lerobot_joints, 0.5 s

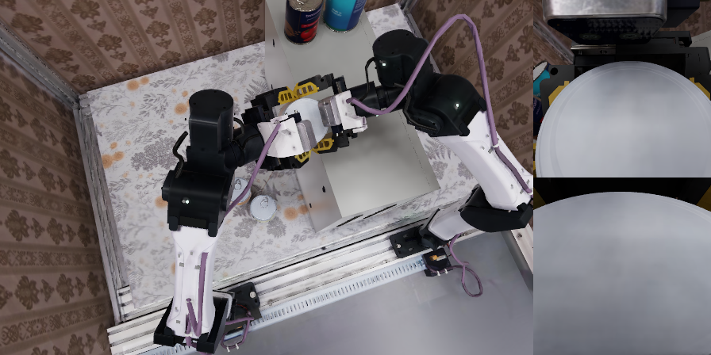R joints 31 97 123 -56 -44 -51, 291 15 442, 16 92 -37, 89 3 46, 75. L joints -30 92 125 -63 46 51, 278 28 467, 21 -91 -36, -90 -3 -44, 75. Camera 76 153 1006, 23 -8 -97, -31 -95 0
{"right_j1.pos": 31.3, "right_j2.pos": 96.8, "right_j3.pos": 122.8, "right_j4.pos": -55.9, "right_j5.pos": -43.5, "right_j6.pos": -51.3, "right_grip.pos": 81, "left_j1.pos": -30.0, "left_j2.pos": 92.2, "left_j3.pos": 125.0, "left_j4.pos": -62.5, "left_j5.pos": 45.9, "left_j6.pos": 51.0, "left_grip.pos": 81}

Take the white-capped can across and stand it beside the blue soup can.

{"right_j1.pos": 31.6, "right_j2.pos": 96.5, "right_j3.pos": 123.3, "right_j4.pos": -51.0, "right_j5.pos": -43.2, "right_j6.pos": -49.2, "right_grip.pos": 37, "left_j1.pos": -19.2, "left_j2.pos": 91.1, "left_j3.pos": 124.9, "left_j4.pos": -79.4, "left_j5.pos": 55.3, "left_j6.pos": 61.3, "left_grip.pos": 100}
